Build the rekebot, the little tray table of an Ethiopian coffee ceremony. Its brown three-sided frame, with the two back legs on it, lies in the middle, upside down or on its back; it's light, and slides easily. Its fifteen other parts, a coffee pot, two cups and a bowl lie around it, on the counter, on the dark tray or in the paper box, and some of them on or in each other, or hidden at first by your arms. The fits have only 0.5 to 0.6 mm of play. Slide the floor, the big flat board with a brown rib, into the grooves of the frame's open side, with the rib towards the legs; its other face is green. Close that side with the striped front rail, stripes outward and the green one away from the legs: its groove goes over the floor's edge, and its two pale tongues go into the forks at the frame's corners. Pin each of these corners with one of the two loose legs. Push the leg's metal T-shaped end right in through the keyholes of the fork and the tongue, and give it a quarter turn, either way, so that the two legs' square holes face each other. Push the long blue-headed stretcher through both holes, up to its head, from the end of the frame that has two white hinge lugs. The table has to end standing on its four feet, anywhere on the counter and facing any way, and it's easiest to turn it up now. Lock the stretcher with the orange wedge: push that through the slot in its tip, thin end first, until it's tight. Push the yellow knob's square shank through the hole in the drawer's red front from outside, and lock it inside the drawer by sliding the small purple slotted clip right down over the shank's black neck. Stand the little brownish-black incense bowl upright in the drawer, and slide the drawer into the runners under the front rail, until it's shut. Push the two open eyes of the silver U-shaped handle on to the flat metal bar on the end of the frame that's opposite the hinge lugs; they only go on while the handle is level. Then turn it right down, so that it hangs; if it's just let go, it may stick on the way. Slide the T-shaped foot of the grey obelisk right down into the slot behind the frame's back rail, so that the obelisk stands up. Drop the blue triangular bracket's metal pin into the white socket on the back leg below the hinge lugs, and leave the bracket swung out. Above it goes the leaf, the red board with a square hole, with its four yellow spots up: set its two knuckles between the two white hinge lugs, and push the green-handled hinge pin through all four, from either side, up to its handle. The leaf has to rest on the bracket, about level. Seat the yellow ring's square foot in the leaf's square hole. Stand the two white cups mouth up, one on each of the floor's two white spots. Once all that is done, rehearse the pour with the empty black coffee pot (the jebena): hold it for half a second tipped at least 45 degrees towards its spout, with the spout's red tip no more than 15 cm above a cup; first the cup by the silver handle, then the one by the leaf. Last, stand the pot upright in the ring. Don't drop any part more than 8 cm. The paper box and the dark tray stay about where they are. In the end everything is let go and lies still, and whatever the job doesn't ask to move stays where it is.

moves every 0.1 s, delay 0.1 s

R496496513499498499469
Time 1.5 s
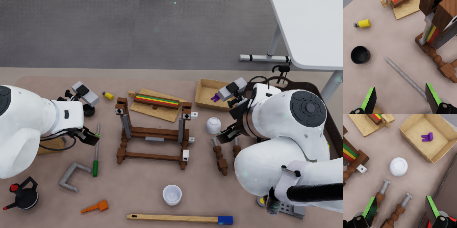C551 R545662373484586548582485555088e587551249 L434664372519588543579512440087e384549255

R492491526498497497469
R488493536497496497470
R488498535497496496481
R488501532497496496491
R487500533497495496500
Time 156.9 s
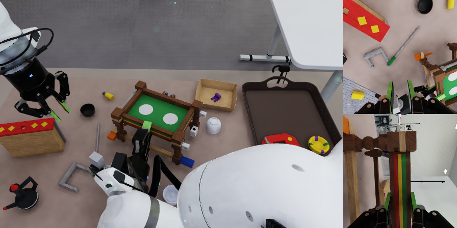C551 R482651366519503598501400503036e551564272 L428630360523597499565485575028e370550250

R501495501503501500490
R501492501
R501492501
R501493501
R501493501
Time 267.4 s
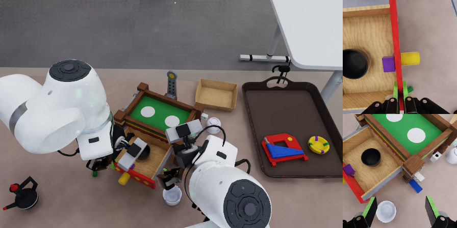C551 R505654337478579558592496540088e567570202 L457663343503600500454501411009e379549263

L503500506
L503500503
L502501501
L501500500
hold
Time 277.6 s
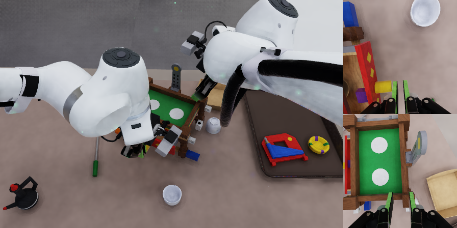C551 R518642389463591519546500589032e580554266 L476663352500600500455501410013e398552271

R497503505501498500500
R497502505
R497503505500498500500
R498502504
R499499502
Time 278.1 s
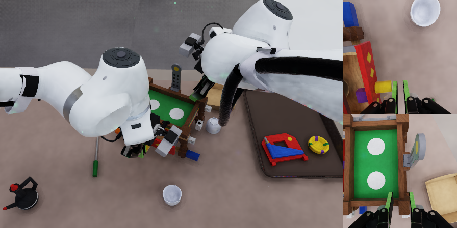C551 R516644392463591518544500590032e581554270 L476663352500600500455501410013e398552271

R500497500
R500497499
R500498499
R500498499
R501498499
hold
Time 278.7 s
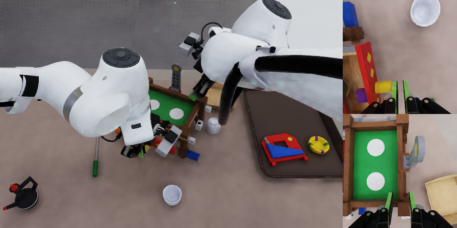C551 R516644392462591518543500590032e581555271 L476663352500600500455501410013e398552271

hold
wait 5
R497507501
R494512502
R493515504
R495511504
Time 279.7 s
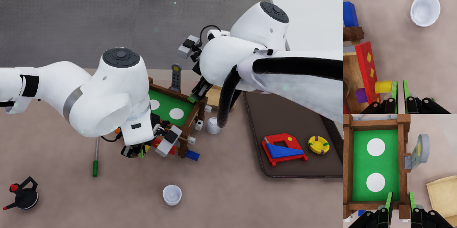C551 R515648392462591518543500590032e581555272 L476663352500600500455501410013e398552271

R497507503
R497506502
R496507502
R496508503
R496507503
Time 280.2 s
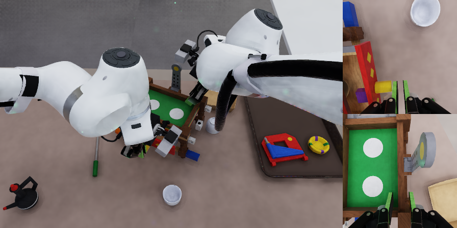C551 R513651393462591518543500590032e581556275 L476663352500600500455501410013e398552271

R497505502
R498503502501500501468
R499501501501500500468
R500501501500500500470
R500500501500500500480
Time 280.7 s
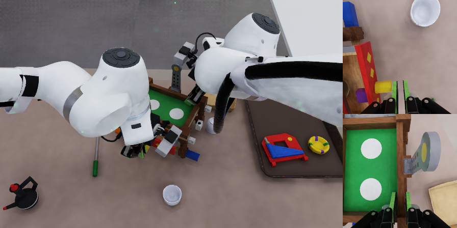C551 R513653393462591519543500590017e581556276 L476663352500600500455501410013e398552271

R499500501500500500487
R499500500500500500487
R498500498500500500487
R497500495
R497500495
R496500492
R495501491
R495501492
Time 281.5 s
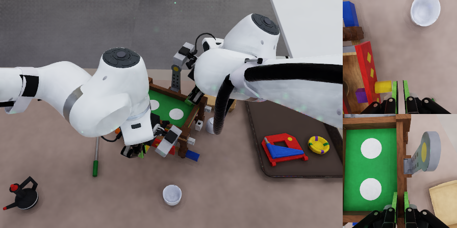C551 R513652393462591519544499590013e581556276 L476663352500600500455500410013e398552271

R496501494
R496502495
R496502495
R497502495
R497502495
R497502495
R497502495
R497502495
R497502495
R497502495
R497502495
R497502495
R495502493 L501500501
R494502490
R494502489 L501500502
R494503489 L502500503
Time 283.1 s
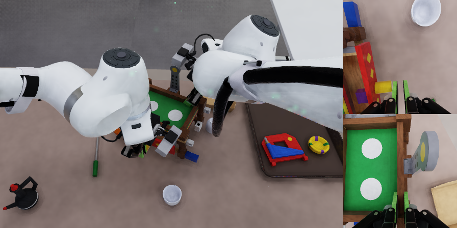C551 R512652391462590519544499590013e580556274 L477663352500600501455501410013e398552271

R495503489 L502500503
R495504490 L501500503
R495504491
R497504494
R498504495
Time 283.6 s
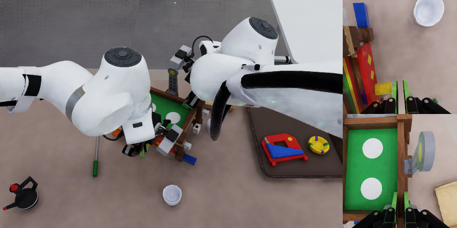C551 R510652389462590520544499590013e580555272 L477663353500600501455501410013e399552272

R498504495
R498504495
R498504495
R498504495
R498504496
R498504496
R498504496
R498504496
R498504496
R498504496
R499504497 L501500502
R500504499 L502500503
R501504501 L503500505
R502504503 L503500505
R501503502 L503500505
L502500505
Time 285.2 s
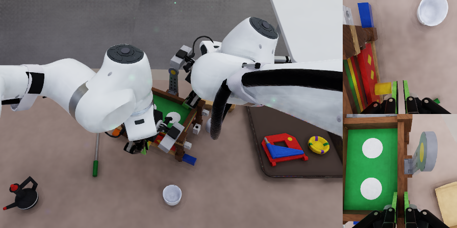C551 R511652389462590519544500590013e580555273 L478663355500600500455501410013e401553273

L502500503
L501500503
L501500502
L501500502
L501500502
L501500502
L501500502
L501500502
L501500502
L501500502
L501500502
L501500502
L501500502
R500501499500500500516 L500500500
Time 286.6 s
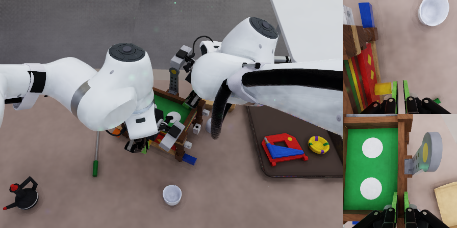C551 R511652389462591519544500590013e580555273 L478663355500600500455500410013e401553273

R500500499500500500516 L499500497
R500500499500500500516 L499501497
R501498503500501500508 L499501498
R503498504
R502499502 L500498499
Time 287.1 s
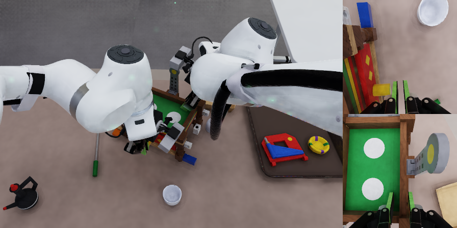C551 R510653389462591518543500590029e580555273 L478664355500600500455500411013e401553273

L500498499
L500498499
hold
hold
hold
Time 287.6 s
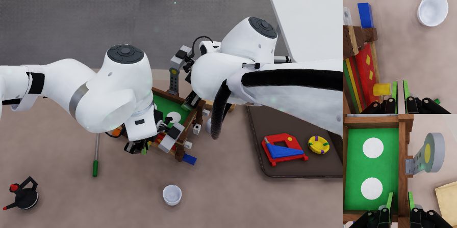C551 R511653389462591518544500590029e580555273 L478663354500600500455501410013e400552272

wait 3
R504492499 L493492493500498500500
R507483497 L486484486500496500500
R511474494 L479470488500491500500
R511471492 L476464496500486500500
R518479492498503500500 L478465503500486500500
R525486492495507499500 L481469502500488500500
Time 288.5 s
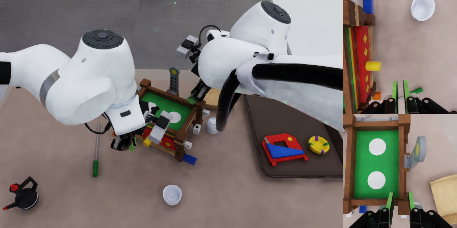C551 R515642387463591518545500589029e579554266 L469651351501600501471501404013e389550267

R525491492495508498500 L486475502499490500500
R525497492495509497500 L485474502499489501500
R528504492494511497500 L483472503500488500500
R527508494494510497500 L485475502500490500500
R526509494494510497500 L484478502500489500500
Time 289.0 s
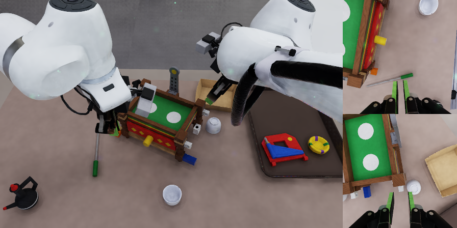C551 R529641384469594515560507580029e579553260 L460636353501600500492500400013e380549263

R528512492494512496500 L484481503500488501500
R526511493495510497500 L486482502500490500500
R525512493496510497500 L487493501500491500500
R527513493495512496500 L487505502500491500500
R527514493496510496500 L490509502500492500500
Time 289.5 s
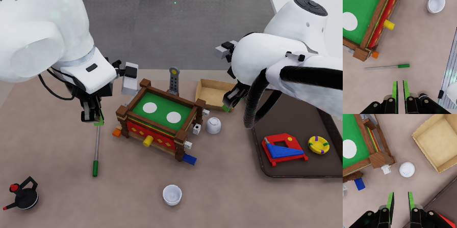C551 R543647380476597510575512565029e579552259 L452629354500600500512500401013e375549260

R525513494496510497500 L495503501500496499500
R527515493495512496500 L499500501
R526514493496510496500
R525514494497510496500
R527515494496512496500
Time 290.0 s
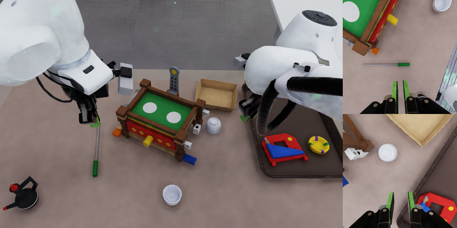C551 R558655377485599505588511546029e580552259 L450630354501600500517500402013e374549260

R527515494497511495500
R523513495497510496500
R521513495498510496500
R520513496498508497500
R515510498498506498500
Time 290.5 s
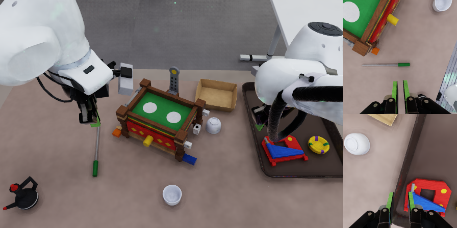C551 R571663373493600501596506527029e581552260 L450630354501600500517500401013e374549260

R510509498499505498500
R507509499499503498500
R505509499500502499500
R504508500500502499500
R504506499500502499500
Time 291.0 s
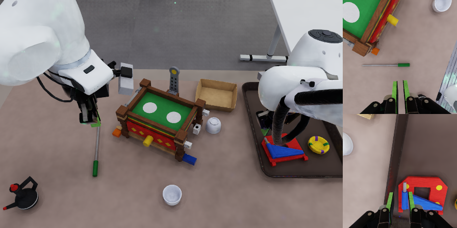C551 R575667373495600500598505521029e582553262 L450630354501600500517500401013e375549260

R503506499
R503506499500502500500
R504506500
R502504500
hold
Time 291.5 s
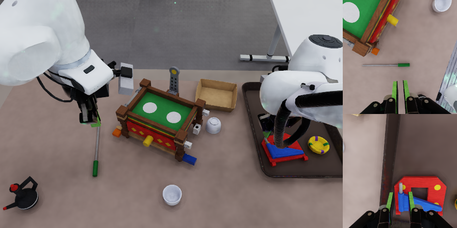C551 R577669372496600499598504518029e583553263 L450630354501600500517500401013e375549260

hold
hold
R499508500500500499500
R499514500
R499516500
R500510501
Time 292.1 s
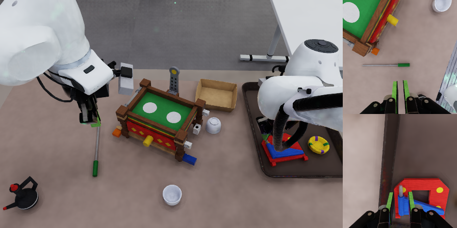C551 R577673372497600499598503519029e583553265 L450630354501600500517500401013e375549260

R500506500
R499507500
R499509500
R500508501
R500507500
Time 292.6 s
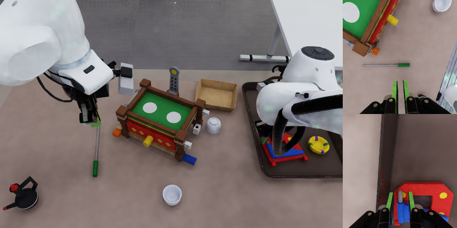C551 R577677372497600499598503518029e585553268 L450630354501600500517500401013e375549260

R500505500
R499503500500501500471
R499500501500501500471
R499500501500500500473
R500500500500500500484
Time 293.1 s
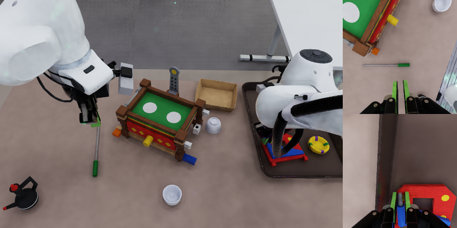C551 R577679372497600499598503518008e585554269 L450630354501600500517500401013e375549260

R500500500500500500493
R500500500500500500493
R494487498497504502493 L511489500499505498516
R489475497494508504493 L521478500499510495516
R482468497491511507493 L529473501498514493513
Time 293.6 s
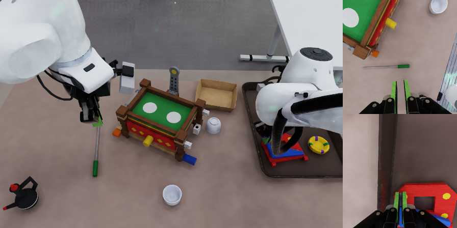C551 R575677372495600497599505513008e585554269 L453627354503600500512499401020e375549261

R480474495490513507493 L531477501498516492500
R481482495489513507493 L532481502499515492500
R482483497489512506493 L531481501500514492500
R487487499493508504493 L519487500499510494500
R487487498493508504493 L518487501499510494500
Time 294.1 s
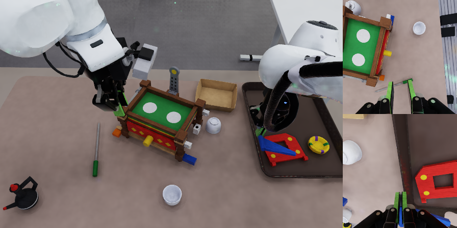C551 R566665370481597482598517489008e586554270 L470616354517598495484498401028e380549264

R483486495491511505493 L524484502500513493500
R486487498492507504493 L523485501501509494500
R487487499492507503493 L521487501501509494500
R484486496489510503493 L524484501501513492500
R486486498491508503493 L521486502501509494500
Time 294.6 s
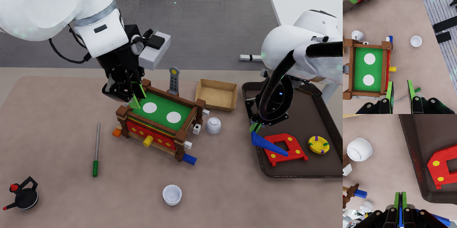C551 R559659368471591472593520470008e588555274 L481608354527596491464502407028e385550267

R487485499491508503493 L522488502501509495500
R483485496489510504493 L527485500502513492500
R486486497492507503493 L520487502501509493500
R486486498491507502493 L520491502502509493500
R482484495487510502493 L527489501503513491500
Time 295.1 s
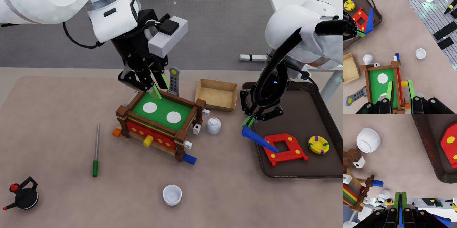C551 R552652367461584462586519452008e591557279 L493601354537592488448510415028e391551270

R486487499491506502493 L521491502502508494500
R488487500491505502493 L522499502502508495500
R483484495487508501493 L528499500504512491500
R486486498490506502493 L523499501503508492500
R487488500491506501493 L519511501502504496500
